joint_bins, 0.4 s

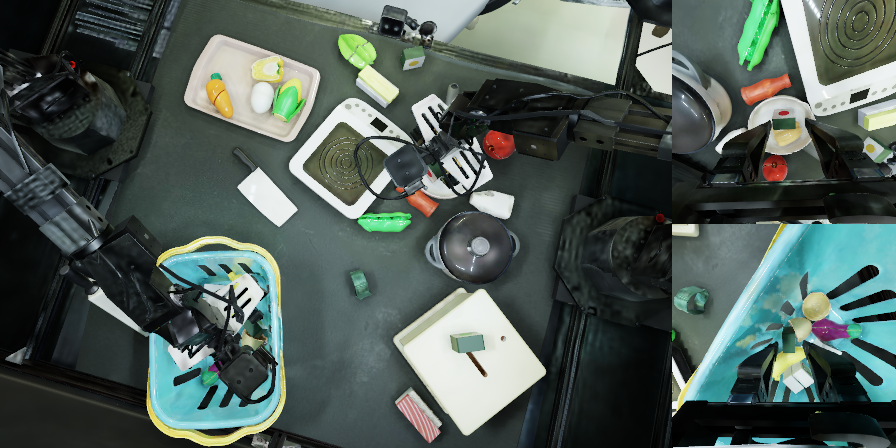R joints -38 16 16 9 39 -11, 263 -95 54, 12 29 -95, 85 -52 -5, 36. L joints -15 8 28 7 50 -68, -74 130 47, 7 -9 -99, -66 -75 2, 51. Camera 163 30 750, -13 -4 -99, -26 96 -1

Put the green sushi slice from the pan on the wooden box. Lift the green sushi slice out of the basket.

128 129 128 128 127 127 146 128 128 128 128 128 128 209
